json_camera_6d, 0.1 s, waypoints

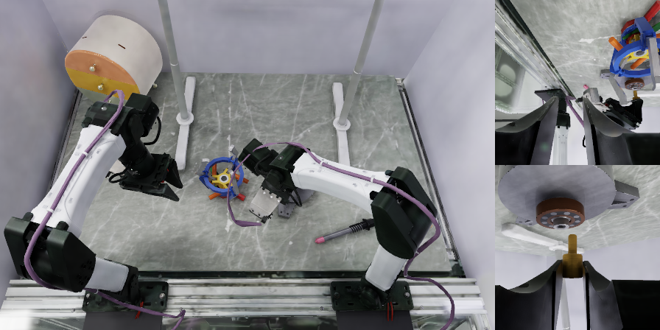R 114 14 976, 15 8 99, -86 -49 17, 22. L -170 59 824, 18 56 81, 22 -82 52, 29. Camera 954, 4 -51 -86
{"right": {"position": [0.114, 0.014, 0.976], "rotation": [-0.495, 0.869, 0.001, -0.856, -0.489, 0.167], "gripper": 0.022}, "left": {"position": [-0.170, 0.059, 0.824], "rotation": [-0.959, -0.086, 0.272, 0.222, -0.824, 0.522], "gripper": 0.029}}

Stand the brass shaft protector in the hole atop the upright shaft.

{"right": {"position": [0.126, 0.017, 0.985], "rotation": [-0.453, 0.891, 0.015, -0.869, -0.445, 0.216], "gripper": 0.000}, "left": {"position": [-0.170, 0.058, 0.824], "rotation": [-0.955, -0.085, 0.284, 0.229, -0.819, 0.525], "gripper": 0.030}}
